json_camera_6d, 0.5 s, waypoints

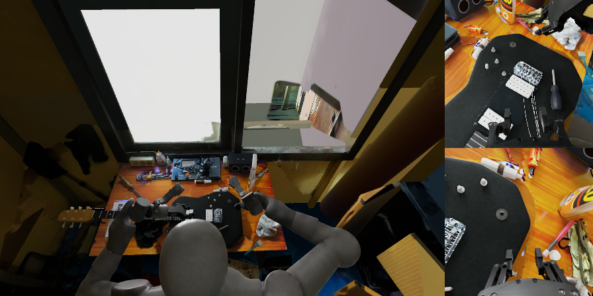R 98 294 1173, -11 23 97, 84 -50 21, 32. L -159 307 1071, 69 21 69, 54 48 -69, 41. Camera 1165, 0 -69 -73
{"right": {"position": [0.098, 0.294, 1.173], "rotation": [-0.528, -0.839, 0.133, 0.841, -0.496, 0.214], "gripper": 0.032}, "left": {"position": [-0.159, 0.307, 1.071], "rotation": [0.475, -0.853, -0.217, 0.544, 0.479, -0.689], "gripper": 0.041}}

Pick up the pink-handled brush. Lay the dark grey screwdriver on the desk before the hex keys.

{"right": {"position": [0.160, 0.265, 1.224], "rotation": [0.050, -0.995, 0.088, 0.992, 0.040, -0.117], "gripper": 0.027}, "left": {"position": [-0.072, 0.368, 1.069], "rotation": [0.674, -0.725, -0.141, 0.464, 0.565, -0.682], "gripper": 0.039}}
